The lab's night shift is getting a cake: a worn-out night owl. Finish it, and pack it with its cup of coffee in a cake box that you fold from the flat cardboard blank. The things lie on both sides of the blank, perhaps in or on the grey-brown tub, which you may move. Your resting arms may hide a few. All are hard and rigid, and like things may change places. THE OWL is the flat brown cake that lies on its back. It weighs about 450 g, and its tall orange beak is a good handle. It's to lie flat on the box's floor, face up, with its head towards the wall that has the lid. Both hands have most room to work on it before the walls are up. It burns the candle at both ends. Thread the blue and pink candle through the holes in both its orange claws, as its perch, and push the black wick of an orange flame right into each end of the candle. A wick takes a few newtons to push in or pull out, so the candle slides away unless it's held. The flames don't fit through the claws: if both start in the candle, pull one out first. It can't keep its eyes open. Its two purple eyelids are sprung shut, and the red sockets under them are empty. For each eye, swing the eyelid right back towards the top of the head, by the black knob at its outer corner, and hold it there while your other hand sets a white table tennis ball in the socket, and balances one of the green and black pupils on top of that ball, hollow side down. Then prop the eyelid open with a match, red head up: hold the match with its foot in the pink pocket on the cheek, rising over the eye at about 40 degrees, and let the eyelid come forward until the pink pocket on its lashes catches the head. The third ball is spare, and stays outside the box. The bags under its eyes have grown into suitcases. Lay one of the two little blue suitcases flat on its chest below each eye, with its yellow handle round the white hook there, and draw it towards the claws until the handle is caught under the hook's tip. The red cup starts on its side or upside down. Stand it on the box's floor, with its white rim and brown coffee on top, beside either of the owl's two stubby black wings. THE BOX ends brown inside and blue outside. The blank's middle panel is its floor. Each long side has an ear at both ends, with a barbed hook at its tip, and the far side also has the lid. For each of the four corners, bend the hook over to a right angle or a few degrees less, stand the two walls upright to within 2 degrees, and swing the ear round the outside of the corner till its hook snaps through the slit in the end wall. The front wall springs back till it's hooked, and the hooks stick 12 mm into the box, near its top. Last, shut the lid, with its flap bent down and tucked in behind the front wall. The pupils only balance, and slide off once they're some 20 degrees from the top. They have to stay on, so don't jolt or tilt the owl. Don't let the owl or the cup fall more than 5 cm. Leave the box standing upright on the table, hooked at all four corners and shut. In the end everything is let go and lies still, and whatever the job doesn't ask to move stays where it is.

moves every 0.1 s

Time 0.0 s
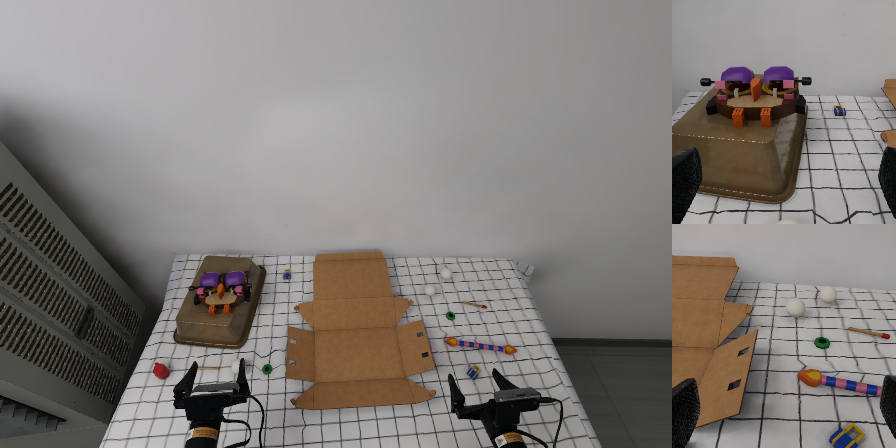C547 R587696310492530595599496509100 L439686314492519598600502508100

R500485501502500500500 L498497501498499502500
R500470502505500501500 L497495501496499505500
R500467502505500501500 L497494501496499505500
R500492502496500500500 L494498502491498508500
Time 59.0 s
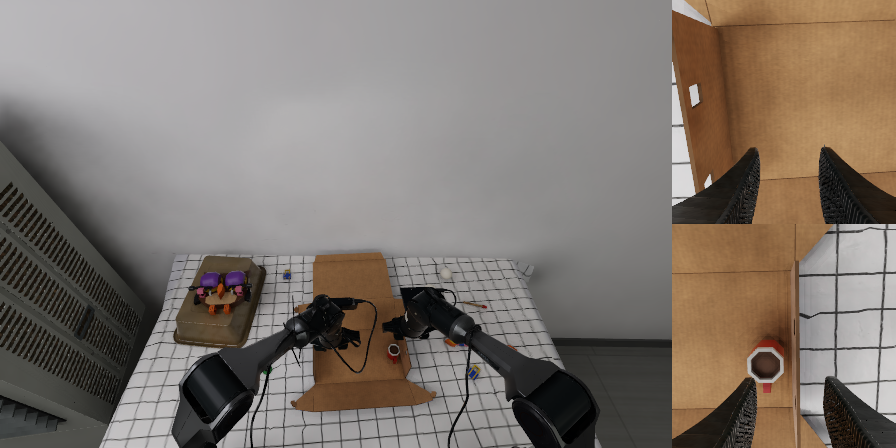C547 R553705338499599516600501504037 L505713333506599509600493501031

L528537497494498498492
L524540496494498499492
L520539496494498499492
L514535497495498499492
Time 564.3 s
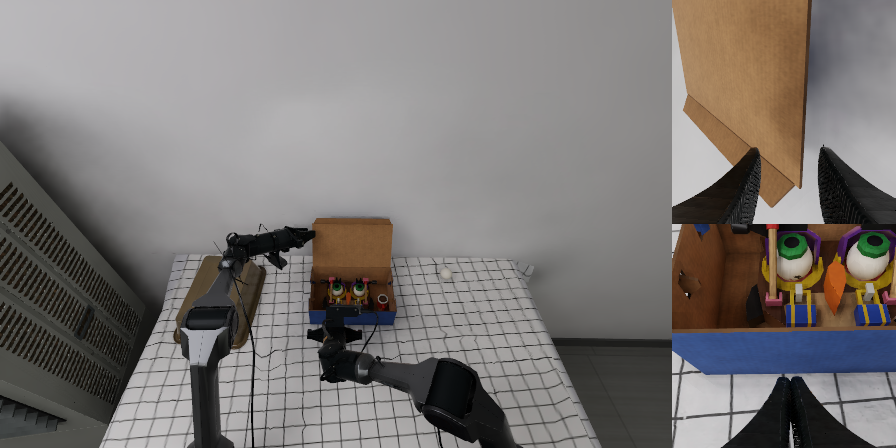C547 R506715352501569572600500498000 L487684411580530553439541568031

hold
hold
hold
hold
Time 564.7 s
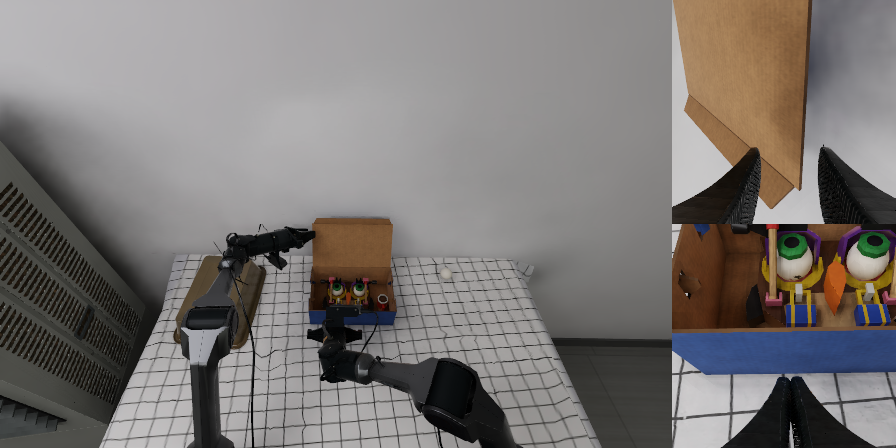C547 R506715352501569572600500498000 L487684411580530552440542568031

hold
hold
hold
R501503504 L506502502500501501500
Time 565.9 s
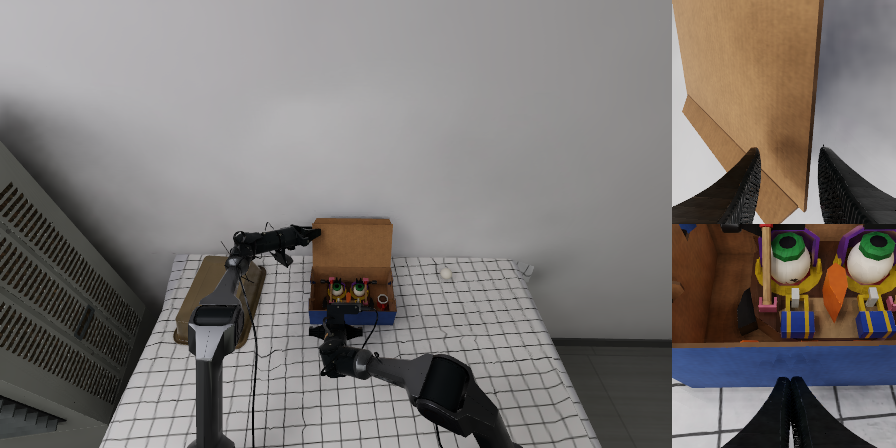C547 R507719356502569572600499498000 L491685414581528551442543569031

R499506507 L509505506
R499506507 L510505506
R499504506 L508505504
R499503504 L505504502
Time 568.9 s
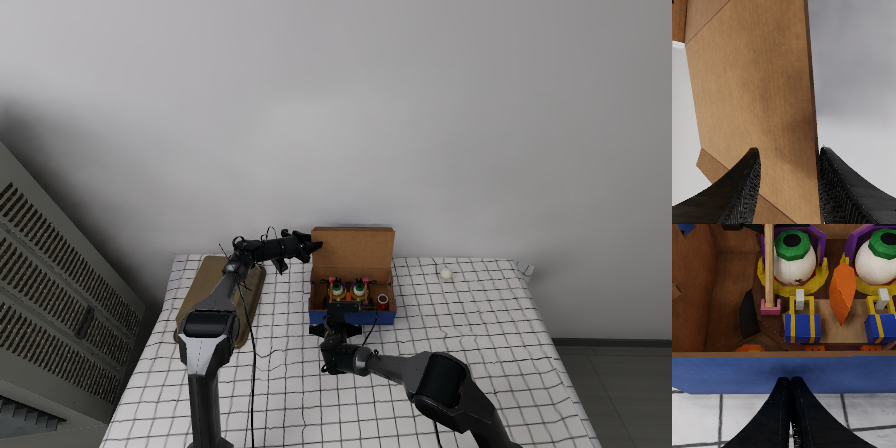C547 R506721358501569572600500498000 L492685403580536549446507584032

L505496469515515511500
L505498469516515511500
L506500469516515511500
L506502469517515511500
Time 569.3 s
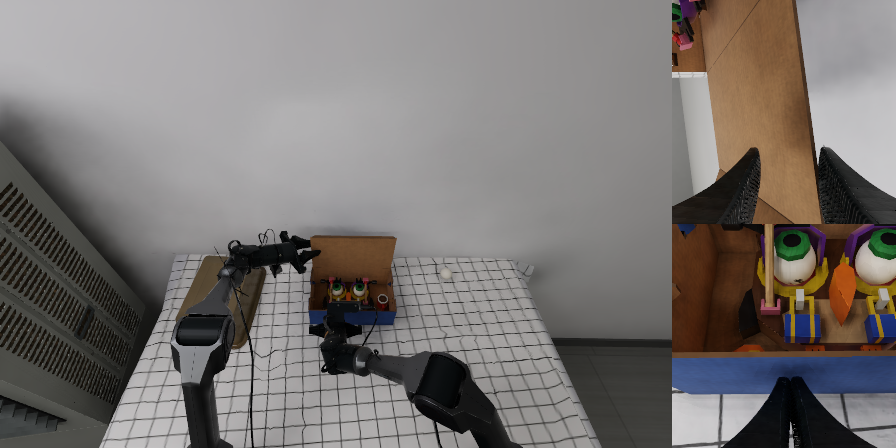C547 R506721358501569572600500498000 L491685396580538547455486588032

L506503469517514511500
L507505469517514511500
L507508470517514511500
L507509472517514511500
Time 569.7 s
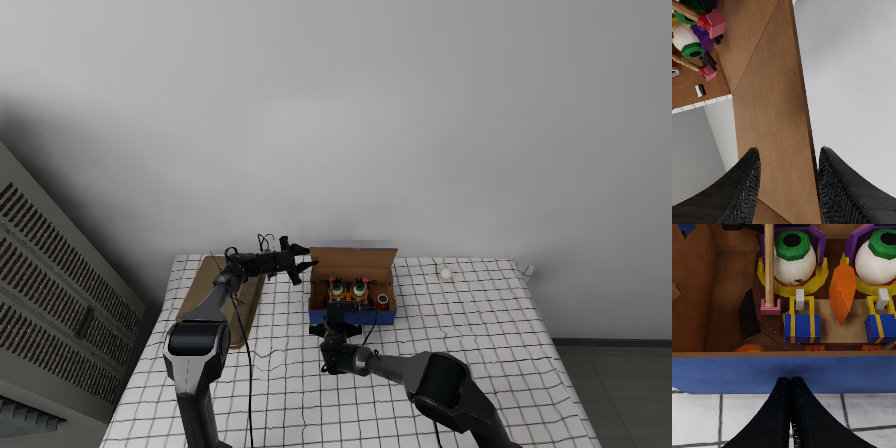C547 R506721358501569572600500498000 L490687389579540546468464588032

L508511473518514512500
L509512476518513512484
L510512478517513511484
L511510482512511507491
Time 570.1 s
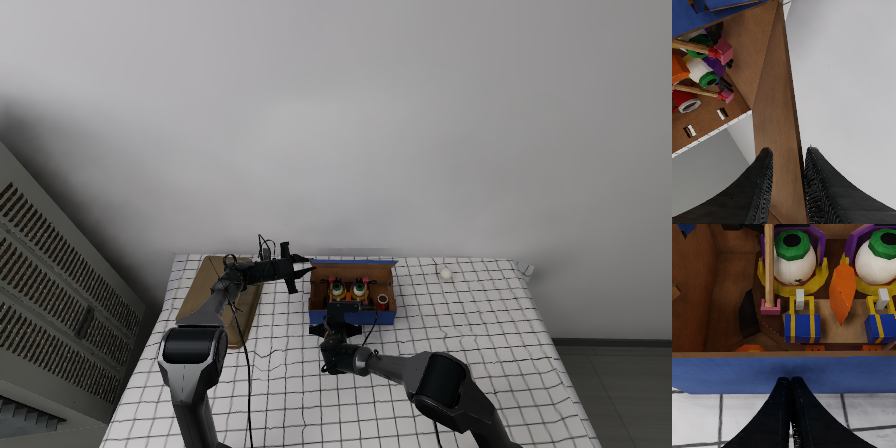C547 R506721358501569572600500498000 L489689385578541547482444581017

L511511483511510507500
L511511484512509507500
L511512485512509507500
L511512485512508507500
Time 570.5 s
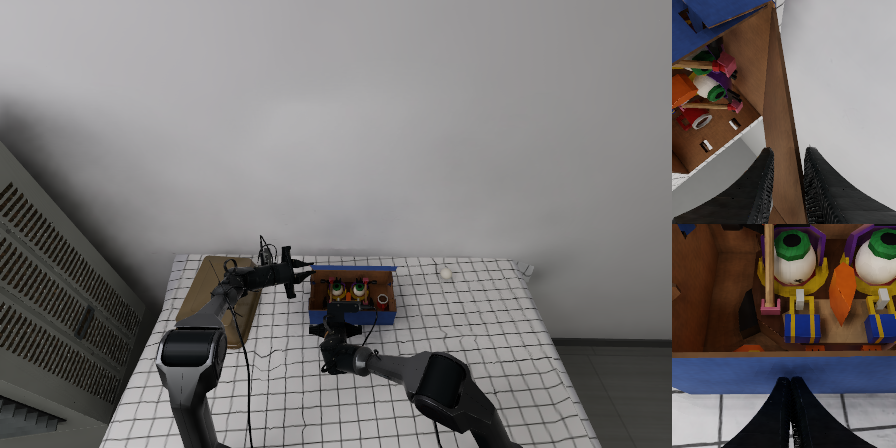C547 R506721358501569572600500498000 L489691383578541548490432573017

L510513485512508508500
L510513486512508508500
L510511487508507506500
L510510489504506504500
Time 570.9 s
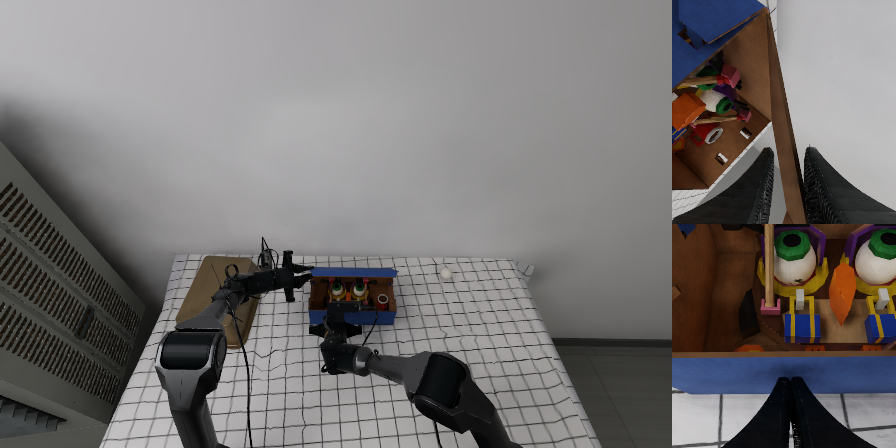C547 R506721358501569572600500498000 L489692381577540550497424565017

L509508490501505502484
L509506491500505501484
L509507491499504501500
R499500498 L507502494501504500500
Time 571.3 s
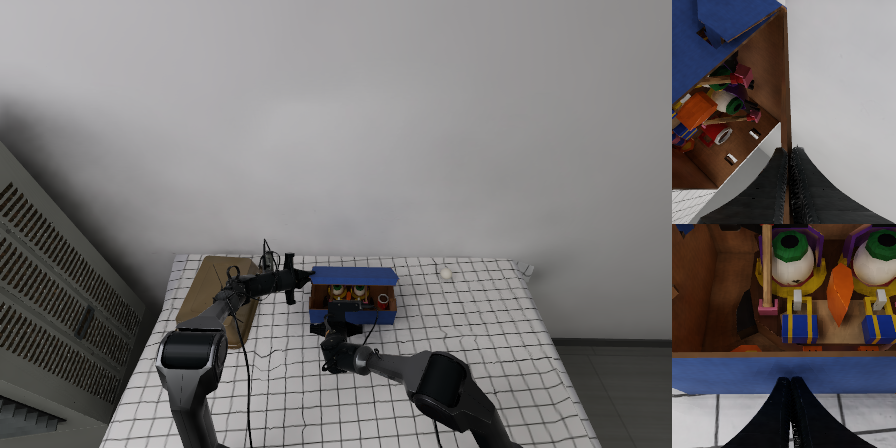C547 R507720358501569572600500498000 L490694380576542549499424565003

R498500498 L507501494501504500500
R498500498 L507500494501504500500
R498500498 L507500494501504500498
R498500498 L507501494501504500498
R498500498 L507501494501504500498
R498500498 L507500494501504500498
R498500498 L507500494501504500498
R498500498 L507501494501504500498
R498500498 L507501494501504500498
R499500498 L507501494501504500498
R499500498 L507500494501504500498
L507500494501504500498
L507500495501504500498
L507500494501504500498
L507500494501504500498
L507500495501504500498
L507500495501503500498
L507500495501503500498
L507500495501504500498
L507501494501504500498
L507500494501503500498
L507500495501504500498
L507500495501504500498
L507500495501503500498
L507500495501503500498
L507500495501504500498
L507500495501504500498
L507500495501503500498
L507500495501503500498
R499495489 L507500495501504500498
R499490477 L507500495501504500498
R504471482502498501500 L507500495501503500498
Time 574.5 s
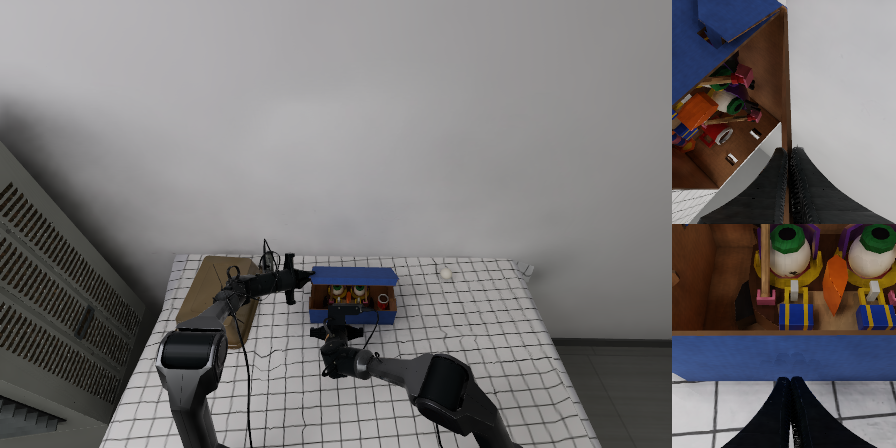C547 R507719354502569572600499499000 L490694380576542549499424565003

R508454494504497502500 L507500495501503500498
R513442505506495502500 L507500495501504500498
R518437510507495501500 L507500495501504500498
R523438510507495500500 L507500495501503500498
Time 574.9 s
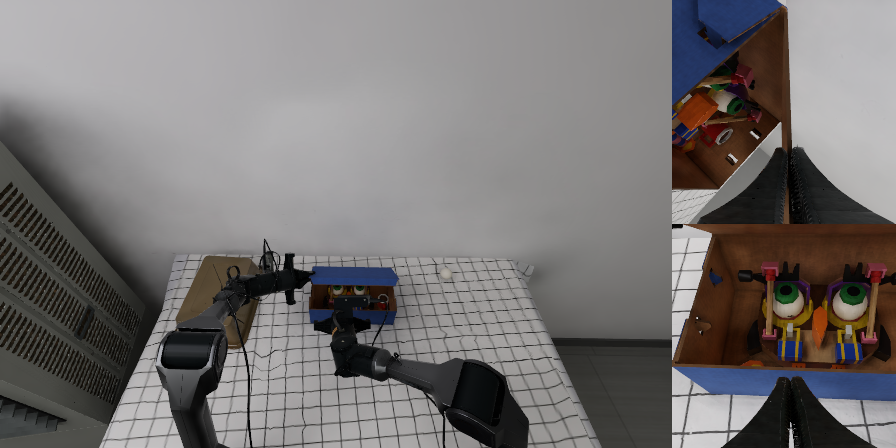C547 R510700355496564577600502504000 L490694380576542549499424565003

R524439509508494500500 L507500495501503500498
R525444507508494499500 L507500495501504500498
R524449507507495499500 L507500495501504500498
R514468508505496499500 L507500495501503500498
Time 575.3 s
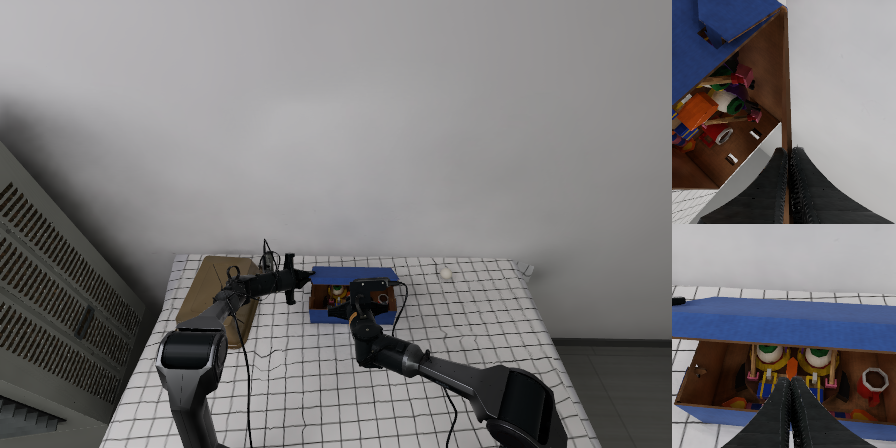C547 R519682357493557582600501508000 L490694380576542549499424565003

R505485509503497499500 L507500495501503500498
R500499509 L507500495501504500498
R498501510 L507500495501504500498
R496502511 L507500495501503500498
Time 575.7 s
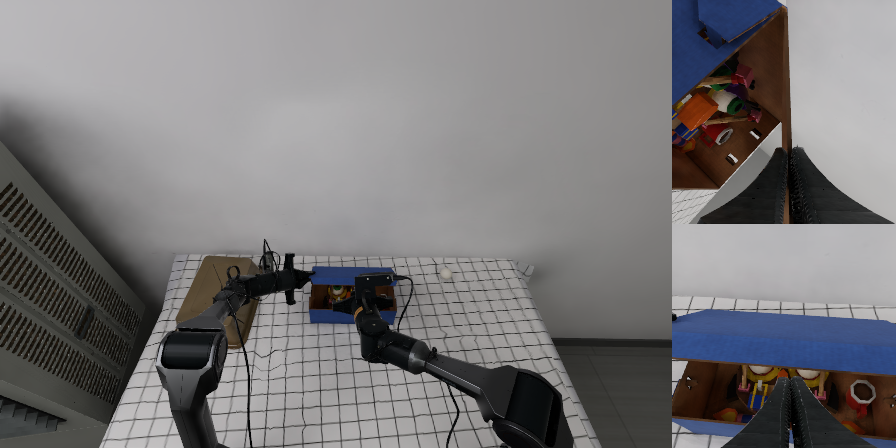C547 R521681359493556582600500508000 L490694380576542549499424565003

R495502509 L507500495501503500498
R495500507501497501500 L507500495501503500498
R494498505501497501500 L507500495501503500498
R495498505 L507500495501504500498
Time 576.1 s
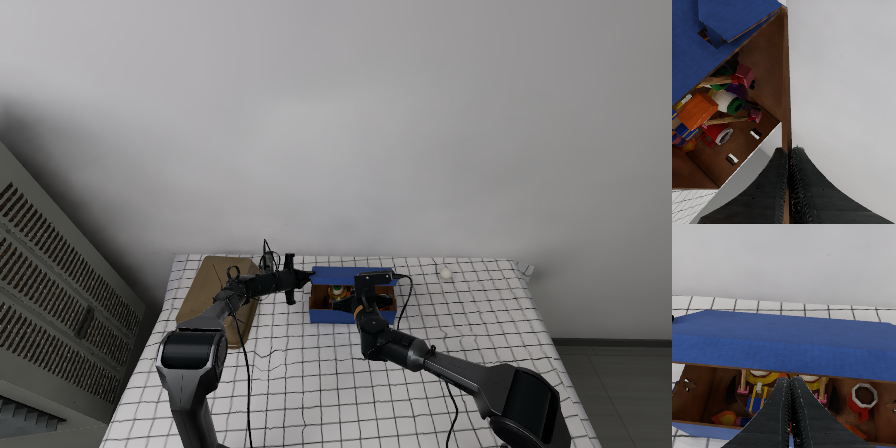C547 R521681360493556582600500509000 L490694380576542549499424565003

R496499504 L507500495501504500498
R496499504 L507500495501503500498
R496499503 L507500495501503500498
R496499503 L507500495501503500498
R496499503 L507500495501503500498
R496499503 L507500495501503500498
R496499503 L507500495501503500498
R496499503 L507500495501503500498
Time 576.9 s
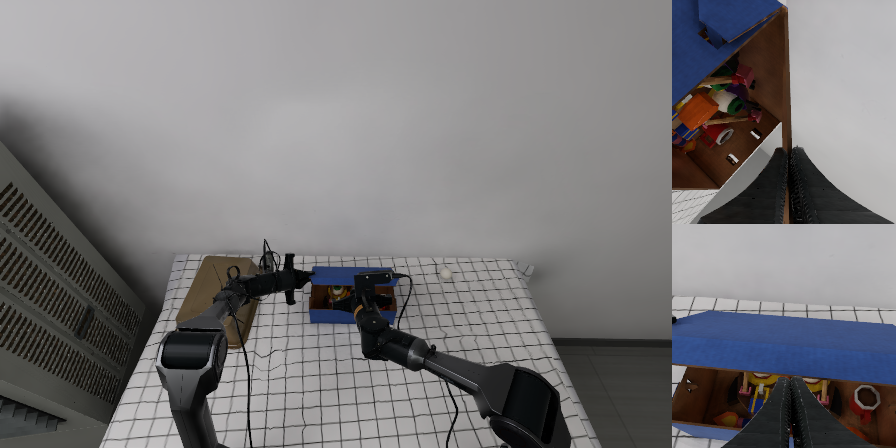C547 R520681360492556582600501510000 L490694380577542549500424565003

R497499502 L506500495501503499498
R498499502 L505499496
R499499501 L504498497
R499498501 L504498497
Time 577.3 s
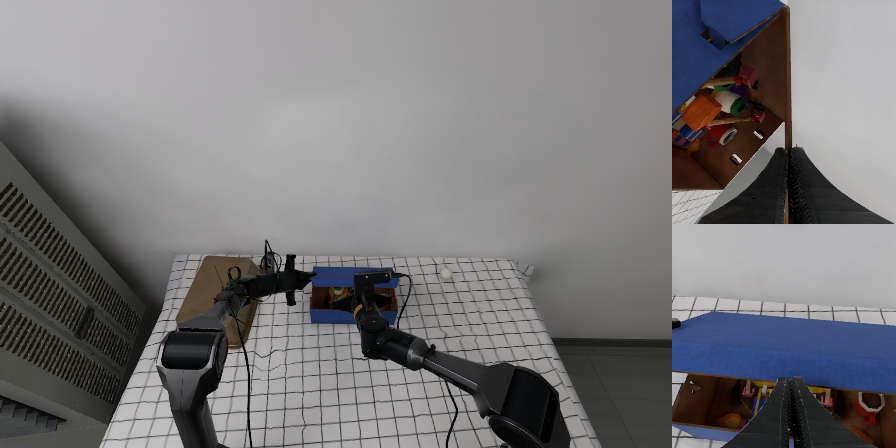C547 R520681361491556582599501510000 L490695380577542549501424564003

R499499501 L504498498
R499499501 L503499497
R499499501 L503498497
R499499501 L504498498
R499499501 L504498498
R499499501 L503498498
L503498498
L503498498
L503498498
L503498498
L503498498
L503498498
L503498498
L503498498
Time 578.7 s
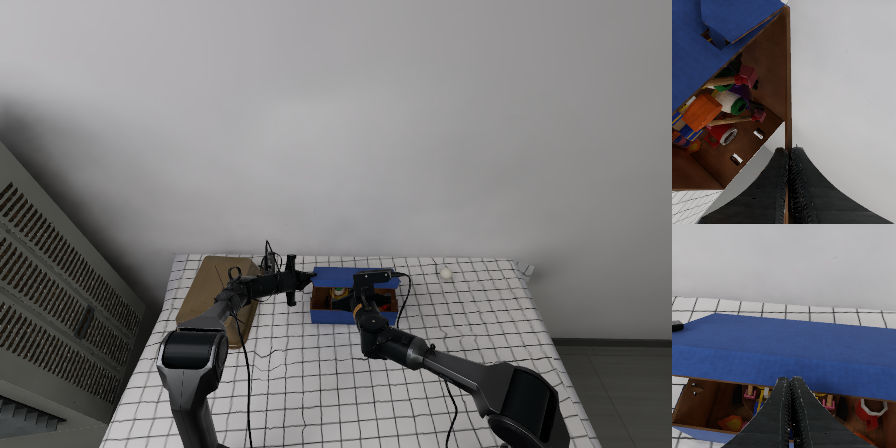C547 R520681361491556583599501510000 L491695379577542548502423564002

L502498499
hold
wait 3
R500503503
R499506506
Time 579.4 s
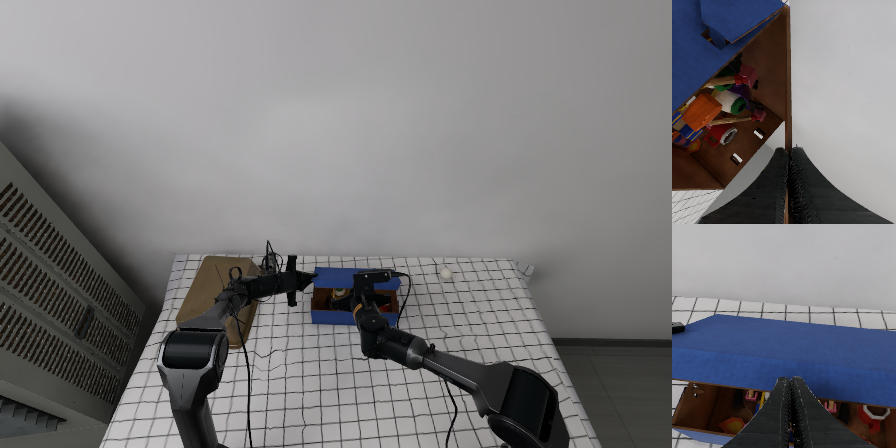C547 R520682361491556583599500511000 L491695379578542547502423564002

R499509508
R499509509
R499509507
R499510505500502501500
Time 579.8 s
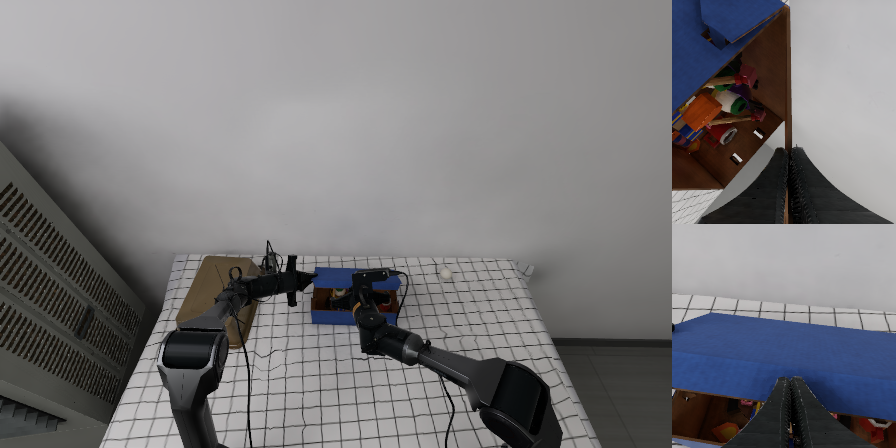C547 R519685364491556583599499511000 L491695379578541547502423564002

R499509501
R498509498
R498512496
R499515495
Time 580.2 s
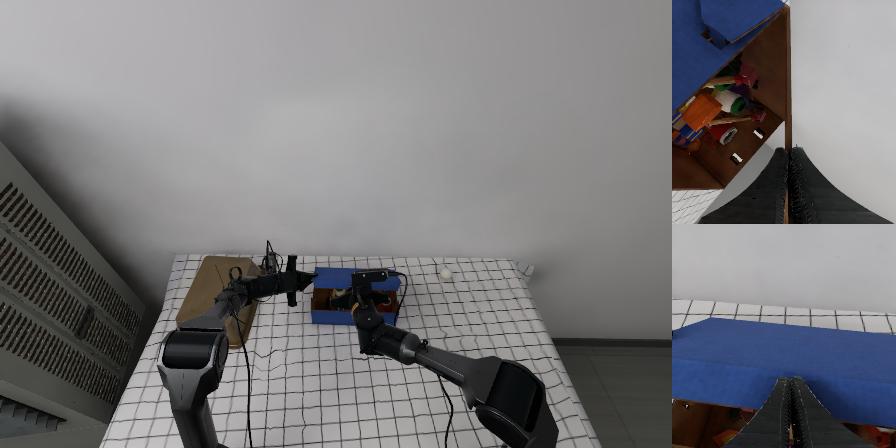C547 R519685365491554584600501510000 L491695379578541547502423564002

R501517496
R502520497
R502521498
R502523499497500499500
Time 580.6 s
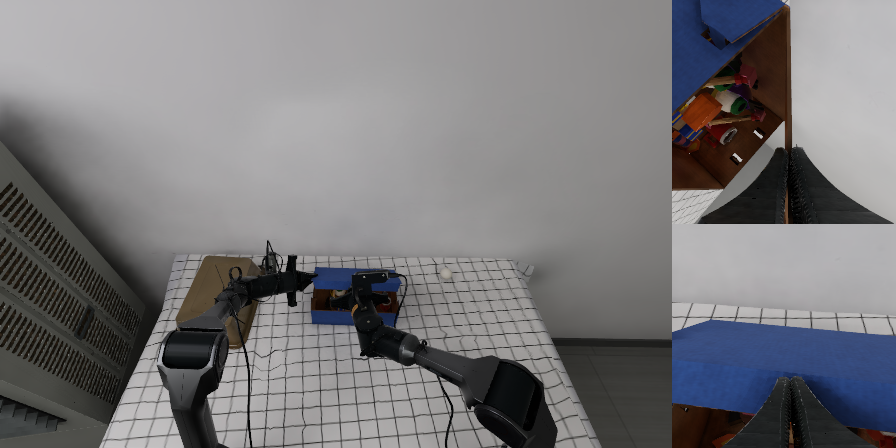C547 R519686366491553584600501510000 L491695379578541547502423564002

R502521498497500499500
R502521500497500499500
R502521502497500499500
R502521503496501499500
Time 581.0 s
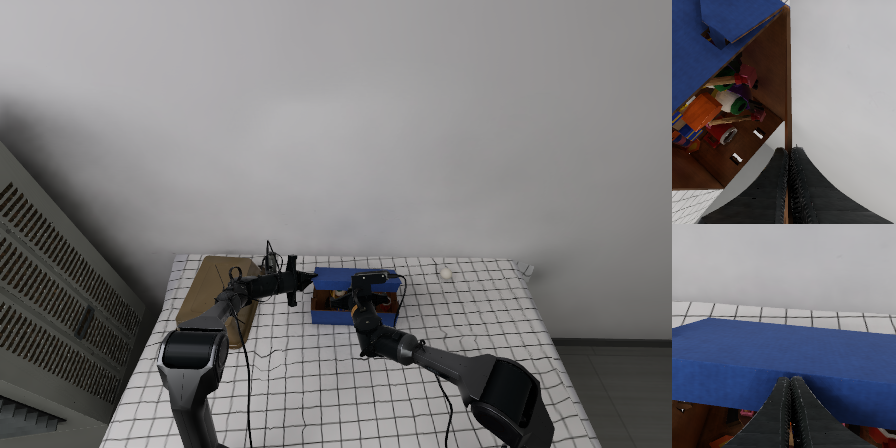C547 R519688366491553584599501510000 L491695379578541547502423564002

R502520504496501499500
R503518503497501499500
R503517502497501499500
R503517501497501499500
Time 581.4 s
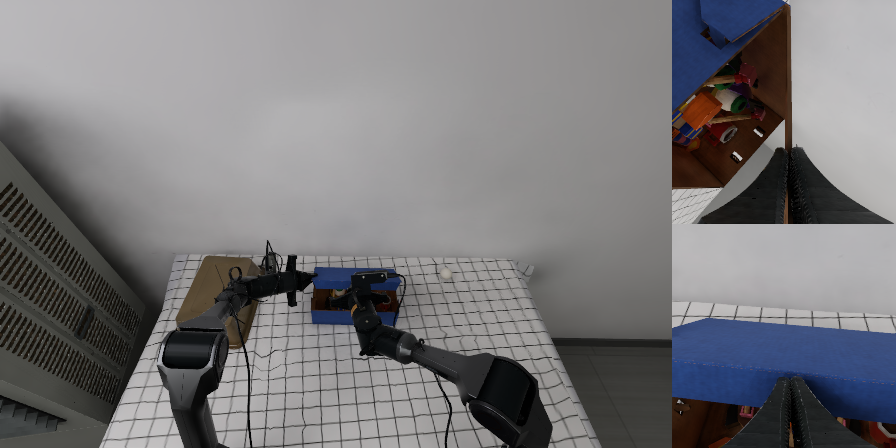C547 R519689367491553585599501510000 L491695379578541547501424565003

R503517501496501499500
R503517501496501499500
R503517501496501499500
R503517501496501499500
R503517501496501499500
R503517500496501499500
R503517500496501499500
R503517500496501499500
R503517500496501499500
R503517500496501499500
R502516493496501499500
R502515485496501499500
R502513481496501499500
R502509478496501499500
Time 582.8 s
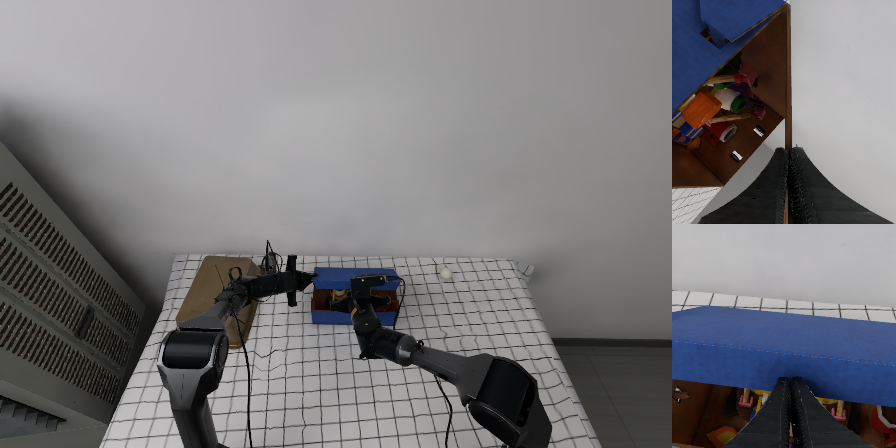C547 R519692365491555583599499512000 L491695379578541547501424565002

R503488482
R505469487
R506472492
R504481495
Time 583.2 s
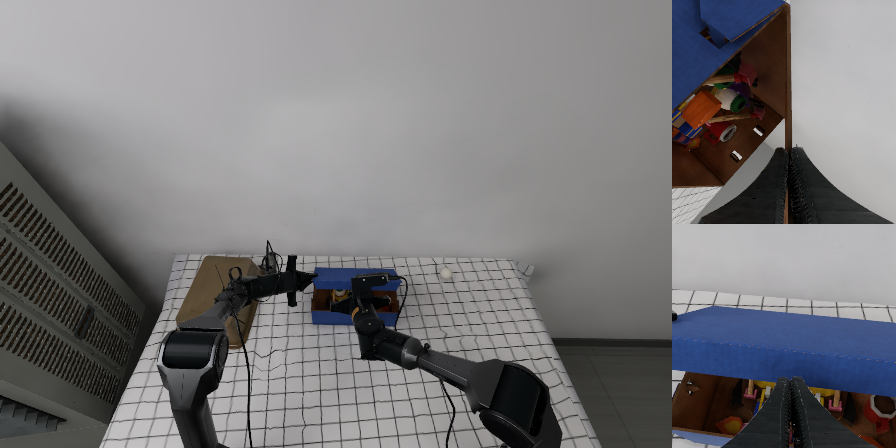C547 R519686362491556582599500511000 L492695379578541547501424565002

R503492496
R502496496
R502496496
R502496496
R502496496
R502496496
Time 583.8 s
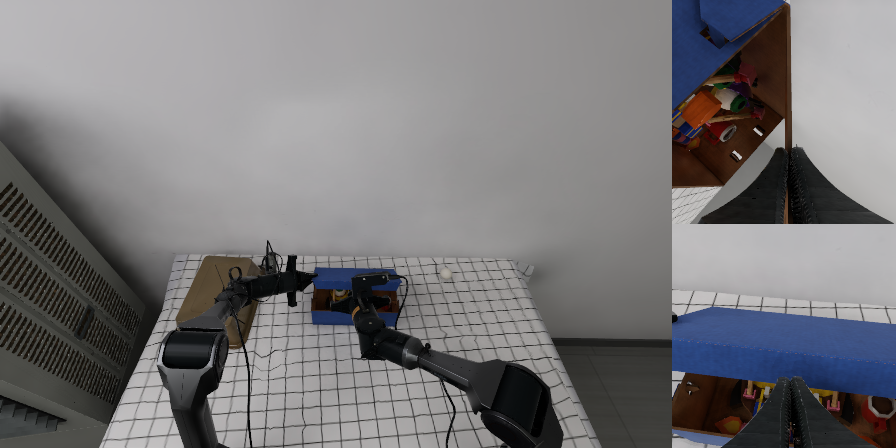C547 R519685362491556582599500511000 L492695379578541547501424565002

R502496496
R501496497
R501498498
hold
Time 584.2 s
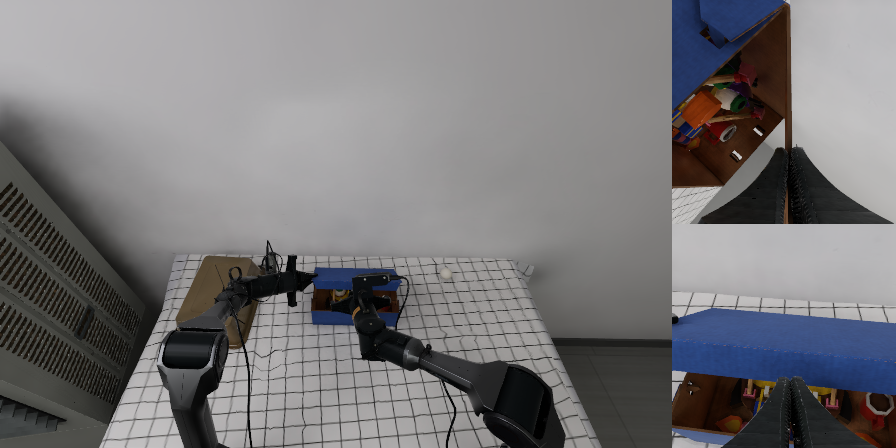C547 R519685361492556582600500510000 L492695379578541547501424565002

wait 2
R502504502
R504509505
R504512507
R503515508
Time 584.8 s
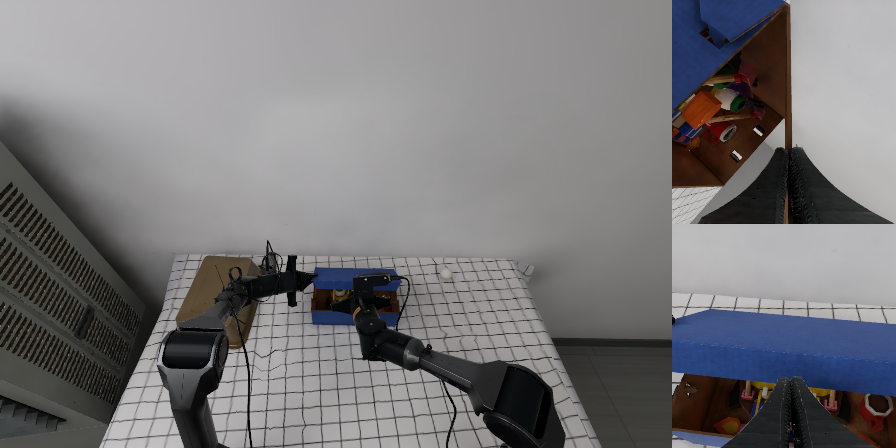C547 R520685362492555583600500510000 L492695379578541547501424565002

R503517509
R503519508
R503519508
R502518507
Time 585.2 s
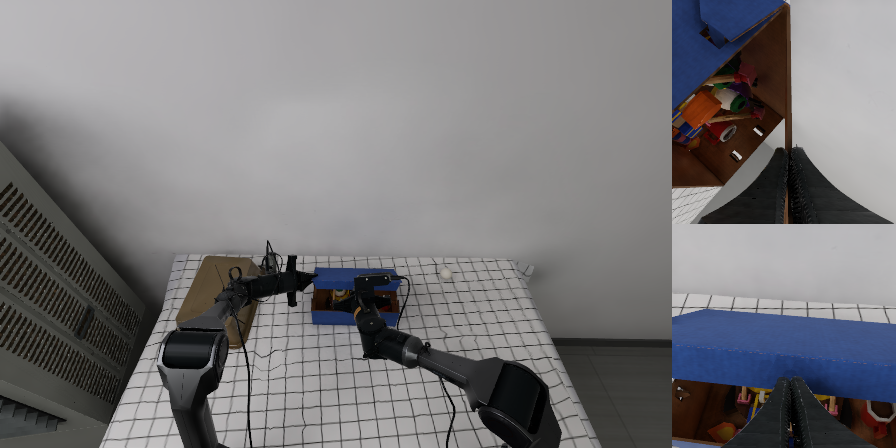C547 R521688364492555583600501510000 L491695379578541547501424565002

R501515506
R500514506
R500513507
R501513508
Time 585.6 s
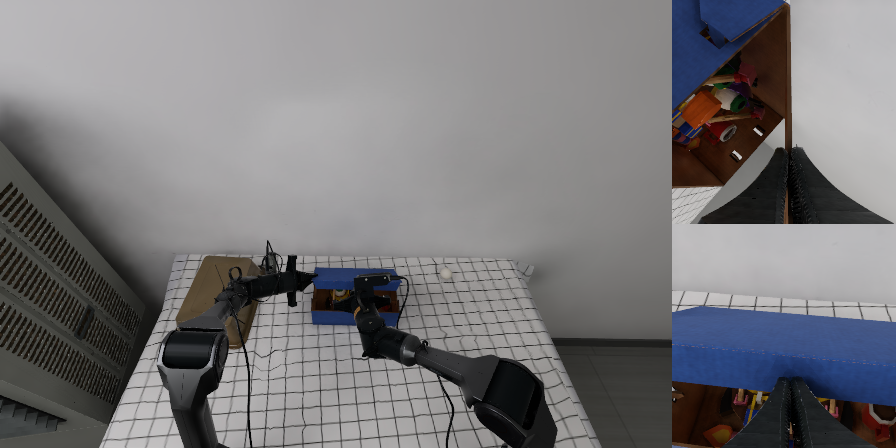C547 R521690365492555583600500510000 L491695379578541547501424565002

R501512509
R500510508
R500509507
R500509506
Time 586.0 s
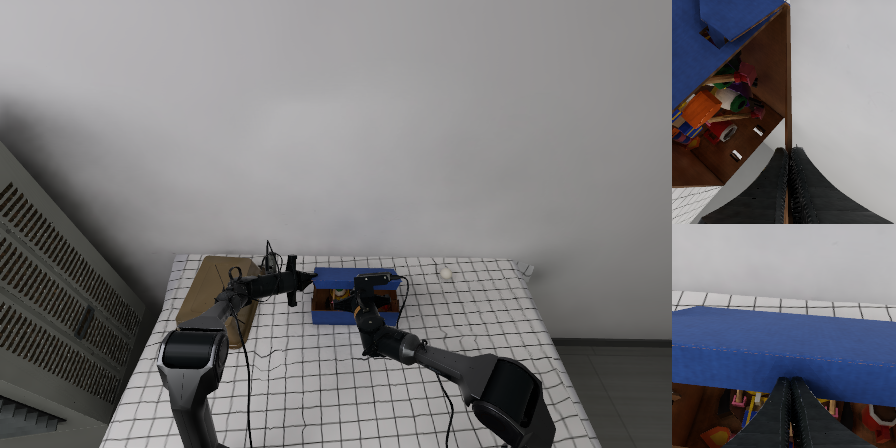C547 R521691366492555583599500510000 L491695379578541547501424565002

R500509506
R500509506
R500509506
R500509506
R500509506
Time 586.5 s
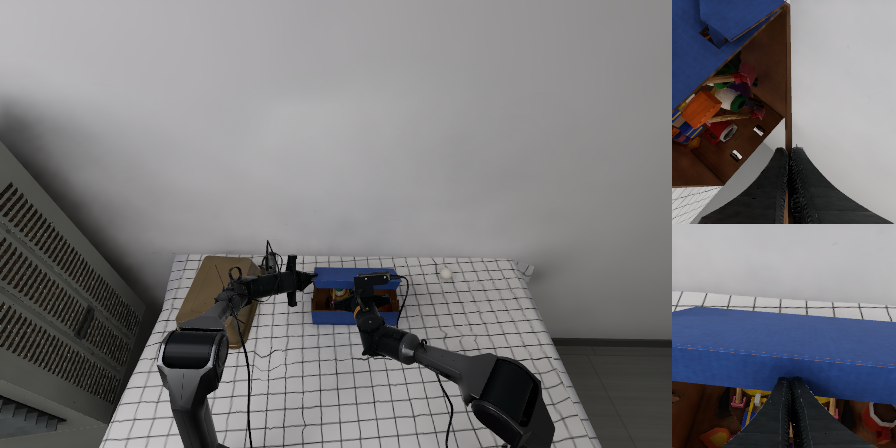C547 R521691366492555583600500510000 L491695379578541547501424565002

R501508505
R501506502
R502503501
R502499500
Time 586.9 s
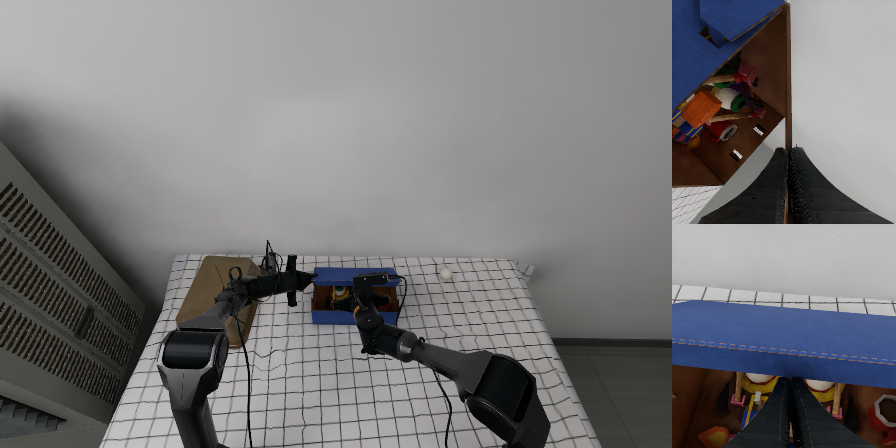C547 R521694367491557582599500511000 L491695379578541547501424565002

R502497500
R502497500
R502497500
R502497500
R502497500
R502497499
R502497499
R502497500
R502497500
R502498499
R501497499
R502497500
R502497500
R502497500
R502497500
R502497500
R501498500
R501496489 L500500500500500501524
R500494478 L500500500500500501524
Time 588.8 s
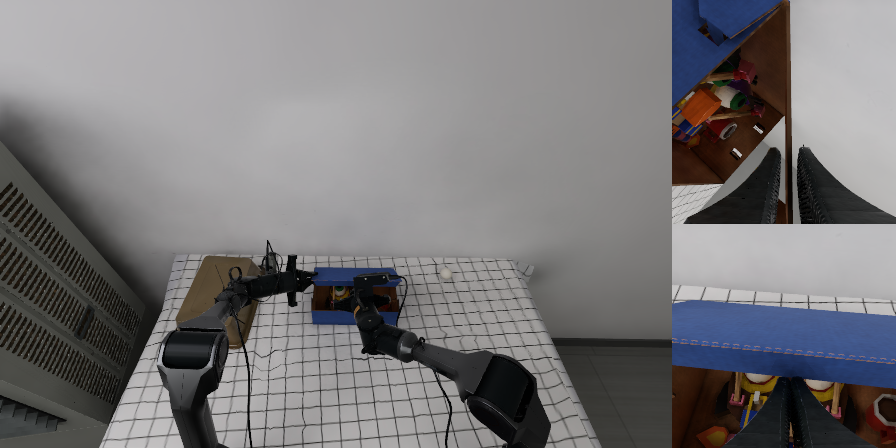C547 R521694367492557582599500510000 L492694378579540547501424565017

R500484476 L499501500500500501516
R497474478501499501500 L497503502
R496465485 L489502500
R496461490 L483499497
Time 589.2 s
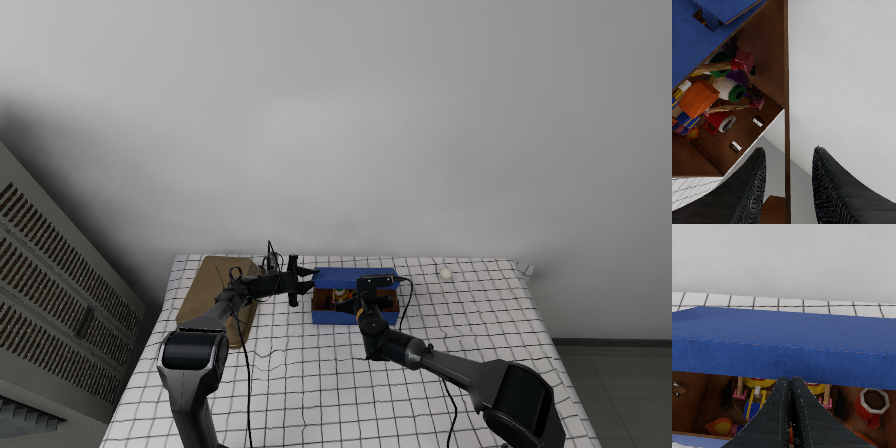C547 R522686362492555583600501509000 L493693377580539545501423564025

R497466501497495499500 L479498494
R499473510494492498500 L476499492498497502500
R500485522490488497500 L476501492498497502500
R500492530487486498500 L477501491498497502500
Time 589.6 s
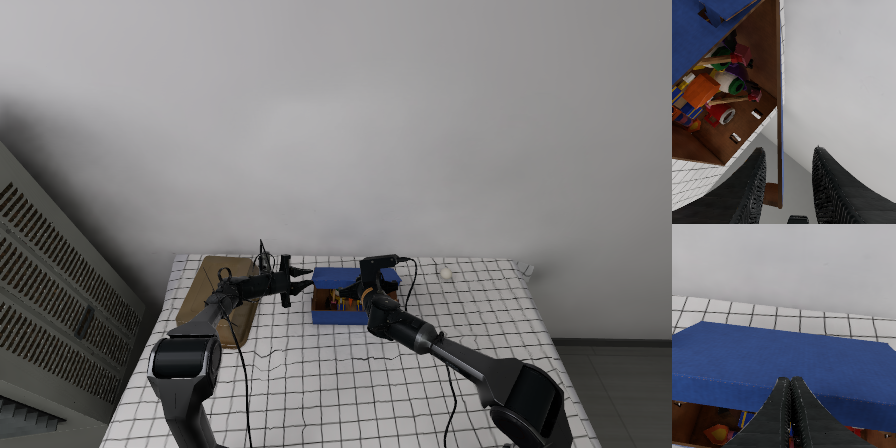C547 R524677368490561578599499514000 L488689375580539546501423564025

R495497520491488499500 L482503495498498502500
R494502518491487498500 L488506498498498502500
R493503518491488499500 L491508500498498503500
R493501520492487498500 L492508501498497503500
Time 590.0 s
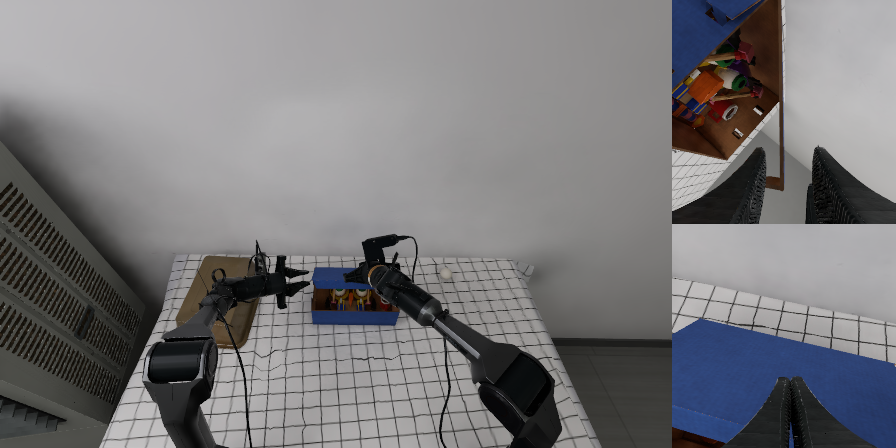C547 R526678376483570569597499525000 L486688373580539545501423564025

R494500512494491499500 L492508502498497502500
R494501509495492499500 L492508502499497502500
R494501508495493499500 L492508502499497502500
R495500508495493499500 L492508502499497503500
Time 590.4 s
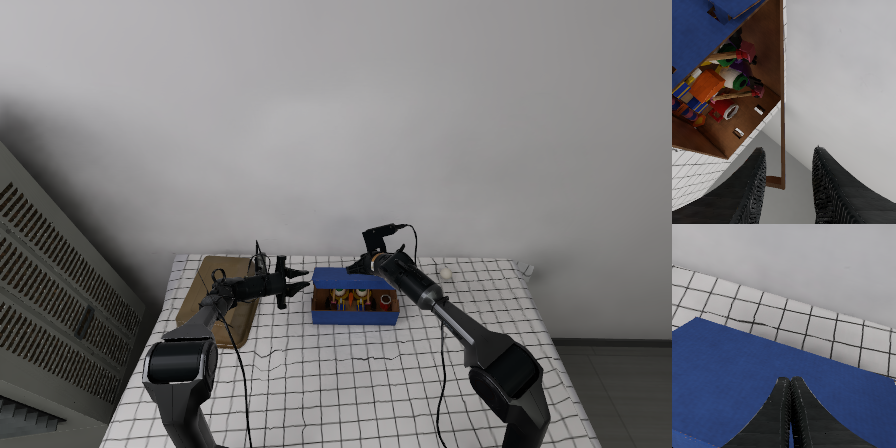C547 R526678381480574564595499532000 L486689373580539545501423564025

R495500507496494500500 L492508503499497503500
R494500505496494500500 L492508503499497502500
R493500505497495500500 L492508503499497502500
R493500505497495500500 L492508503499497503500
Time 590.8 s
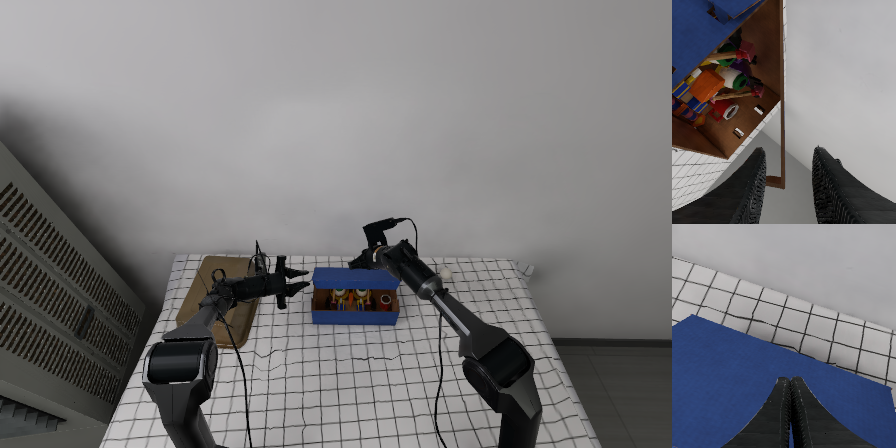C547 R527678384478577560594499535000 L486688373580539545501423564025

R493499505497495501500 L492508503499497503500
R493499502498496501500 L492508503499497502500
R492499499499497501500 L492508503499497502500
R492499498500497501500 L492508503499497502500
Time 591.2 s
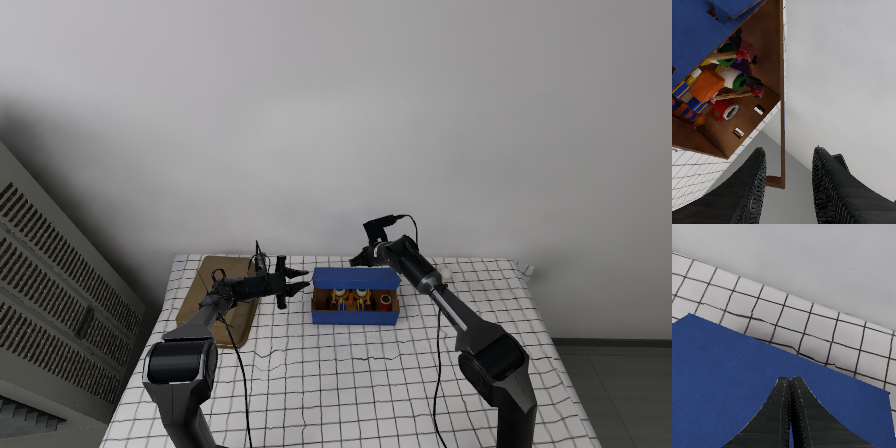C547 R528679385478579558593499537000 L486688373580539545501423564025

R491498498500497502500 L492508503499497503500
R491498498500497502500 L492508503499497503500
R491498498 L492508503499497502500
R492498498 L492508503499497502500
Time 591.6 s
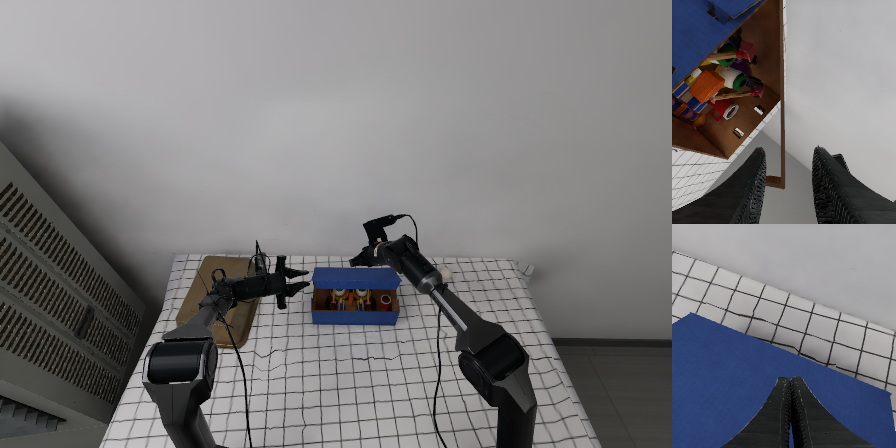C547 R528679385477579557593500538000 L486688373580539545501423564025

R492498498 L492508503499497502500
R492498498 L492508503499497503500
R492498498 L492508503499497503500
R492498497 L492508503499497502500
R492498497 L492508503499497502500
R492498498 L492508503499497503500
R493498498 L492508503499497503500
